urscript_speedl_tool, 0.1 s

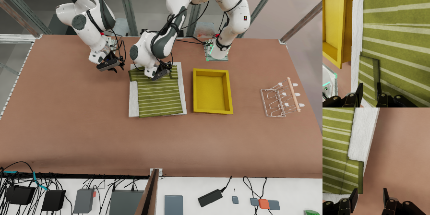R -285 730 519, 18 98 1, -94 17 -28, 49. L 56 785 546, 55 80 23, -79 59 -15, 28. Camera 936, 0 95 32, 100 0 0

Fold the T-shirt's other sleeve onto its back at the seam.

speedl(in_tool([0.000, 0.000, 0.000, 0.00, 0.00, 0.00]), a=5) # right
rq_move(114) # right
speedl(in_tool([0.000, 0.000, 0.000, 0.00, 0.00, 0.00]), a=5) # left
rq_move(174) # left
